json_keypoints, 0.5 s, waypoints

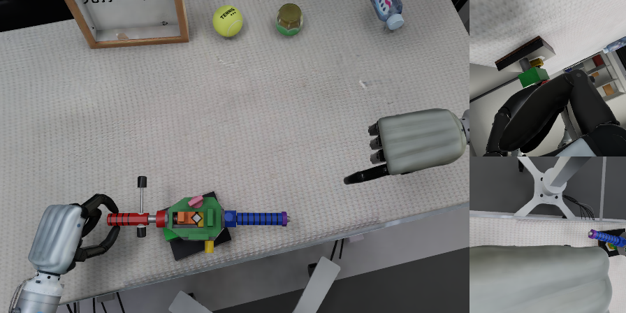R 274 -197 178, -27 24 -93, -4 96 26, 95, tips -23 72 131, -31 155 135, -29 87 77, -41 86 60, -60 81 54. L 312 232 90, 7 -90 -43, 90 -14 42, 21, tips 16 96 109, 41 114 137, 36 84 80, 49 85 63, 64 81 53. Camera 154 62 770, 31 -8 -95, -22 -98 0
{"right": {"points": [307.1, -226.2, 290.1, 276.5, -252.8, 163.4, 272.4, -141.7, 193.4], "thumb": [-22.6, 71.9, 130.7], "index": [-30.9, 155.2, 134.7], "middle": [-28.7, 87.0, 77.5], "ring": [-40.9, 86.0, 60.1], "little": [-59.9, 80.6, 54.3]}, "left": {"points": [303.5, 340.1, 141.8, 330.0, 229.4, 98.4, 293.0, 235.1, 81.0], "thumb": [15.7, 95.5, 108.8], "index": [41.2, 113.9, 136.9], "middle": [35.5, 84.2, 80.4], "ring": [48.6, 85.4, 63.4], "little": [64.1, 81.1, 53.1]}}

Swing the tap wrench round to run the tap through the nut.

{"right": {"points": [307.3, -226.2, 290.1, 276.7, -254.8, 162.8, 272.5, -139.7, 193.8], "thumb": [-22.5, 73.5, 130.0], "index": [-31.1, 154.2, 134.9]}, "left": {"points": [346.4, 333.5, 143.3, 344.5, 224.0, 93.3, 327.1, 229.8, 85.3], "thumb": [15.8, 95.4, 109.1], "index": [41.1, 113.8, 136.9], "little": [64.2, 81.1, 53.2]}}
